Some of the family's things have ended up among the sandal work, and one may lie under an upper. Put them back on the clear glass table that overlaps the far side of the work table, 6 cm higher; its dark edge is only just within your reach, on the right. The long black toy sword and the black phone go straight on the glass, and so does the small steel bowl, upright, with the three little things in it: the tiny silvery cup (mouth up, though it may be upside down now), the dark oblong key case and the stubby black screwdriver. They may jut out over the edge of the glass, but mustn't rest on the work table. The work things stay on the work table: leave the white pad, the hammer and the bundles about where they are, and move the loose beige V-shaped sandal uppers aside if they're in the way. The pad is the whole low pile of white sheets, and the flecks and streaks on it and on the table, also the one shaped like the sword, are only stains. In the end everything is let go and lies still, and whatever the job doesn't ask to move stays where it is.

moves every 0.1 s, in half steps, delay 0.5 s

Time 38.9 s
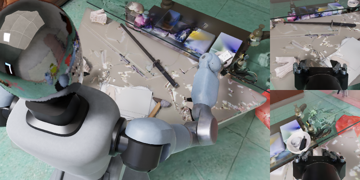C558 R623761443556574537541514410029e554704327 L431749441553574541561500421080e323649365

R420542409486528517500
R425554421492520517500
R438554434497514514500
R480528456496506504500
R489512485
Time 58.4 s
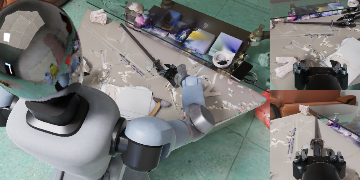C558 R535781468456547577586499551062e553701334 L431749441553574541561500421080e323649365

R500500500500500500470
R500500500500500500470
R500500500500500500471
R497486486
R496470472
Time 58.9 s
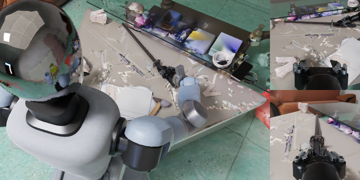C558 R534786469457547577587499550030e549701339 L431749441553574541561500421080e323649365

R487462443
R474458427504498504490
R472434449509496507490
R477408482513496509490e523500442
R487402507515498509490e511500463
R494420503513500507490
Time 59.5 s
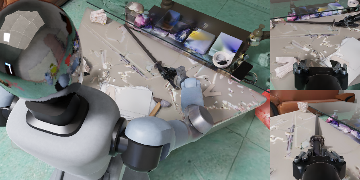C558 R536783465458548577587499549030e554702331 L431749441553574541561500421080e323649365

R494458499506500505490
R496480502
R496494502
R498494502
R498494502
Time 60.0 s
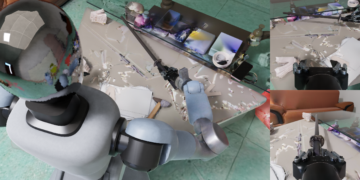C558 R533765456455539580587499549030e563701314 L431749441553574541561500421080e323649365

R498494502
R498494502
R500496502
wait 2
R525490512
R550484524502502500490
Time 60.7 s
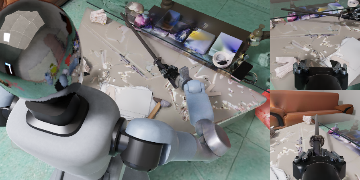C558 R533763456454538580587500550030e564701313 L431749441553574541561500421080e323649365

R590478544502518498490
R608480552500528500490
R596486545498532500490
R579492537500534500490
R560498529500532500490e482520498
R552500529500532500490
